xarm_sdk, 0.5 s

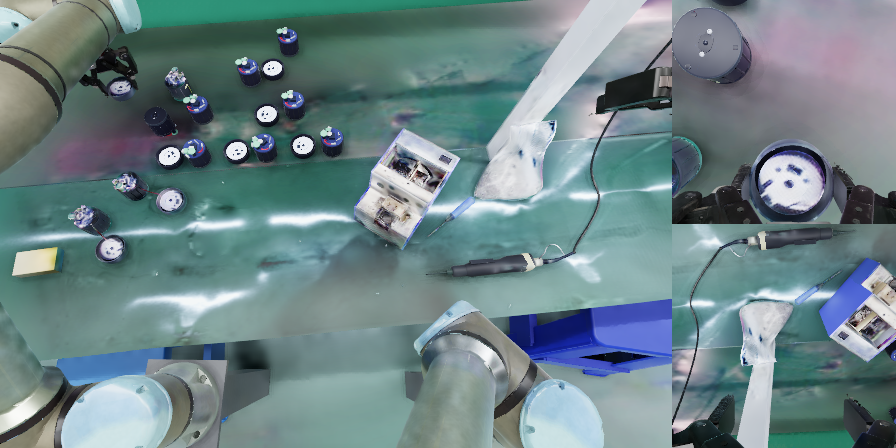R 371 -360 428, 49 0 -87, -1 100 -1, 88. L 727 559 76, 0 0 -100, -34 94 0, 67. Camera 82 -2 764, 37 1 -93, 1 -100 -1
right.set_servo_cartesian([371.2, -360.1, 428.1, -179.5, 29.1, -178.9])
right.set_gripper_position(850)
left.set_servo_cartesian([726.7, 559.0, 75.9, 179.7, 0.1, -160.2])
left.set_gripper_position(647)

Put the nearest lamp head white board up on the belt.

left.set_servo_cartesian([726.3, 559.1, 43.0, 179.7, -0.1, -160.1])
left.set_gripper_position(260)
